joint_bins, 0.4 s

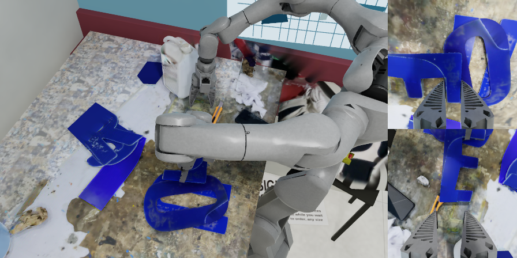R joints 8 -30 -123 -77 19 -5 55, 547 -114 100, 0 11 -99, 81 58 6, 81. L joints -15 40 142 -118 10 23 -47, 418 192 48, 14 9 -99, -50 86 0, 48. Camera -1 708 1210, 35 -49 -79, -81 -59 1

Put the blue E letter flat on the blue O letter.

125 111 132 125 142 129 126 175 116 134 145 131 150 99 137 78
